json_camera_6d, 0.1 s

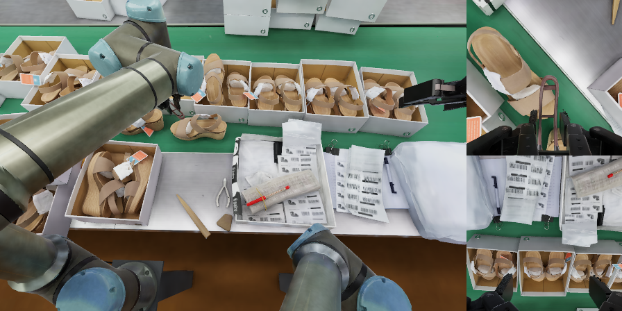R 385 -105 443, 2 -1 100, -100 -4 2, 87. L -204 -162 735, -5 50 87, -70 61 -38, 28. Camera 757, -1 -46 -89
{"right": {"position": [0.385, -0.105, 0.443], "rotation": [-0.041, 0.999, 0.008, -0.999, -0.041, 0.021], "gripper": 0.087}, "left": {"position": [-0.204, -0.162, 0.735], "rotation": [0.716, 0.622, -0.317, -0.697, 0.606, -0.384], "gripper": 0.028}}

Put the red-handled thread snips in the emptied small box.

{"right": {"position": [0.385, -0.105, 0.443], "rotation": [-0.041, 0.999, 0.008, -0.999, -0.041, 0.021], "gripper": 0.087}, "left": {"position": [-0.224, -0.228, 0.771], "rotation": [0.619, 0.700, -0.355, -0.781, 0.502, -0.371], "gripper": 0.000}}
